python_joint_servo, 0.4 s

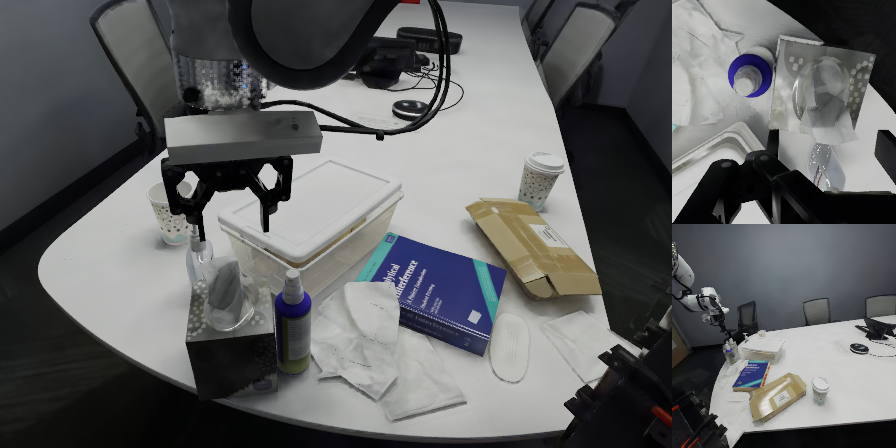R joints 8 43 30 -92 -26 130 67, 582 383 255, 0 2 -100, 34 94 2, 72. Camera 170 568 589, 62 -52 -59, -62 -78 5
arm.servo_j([0.147, 0.753, 0.516, -1.607, -0.462, 2.263, 1.161])
arm.gripper.move(0.072)

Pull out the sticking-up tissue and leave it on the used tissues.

arm.servo_j([0.211, 0.873, 0.483, -1.436, -0.486, 2.204, 1.174])
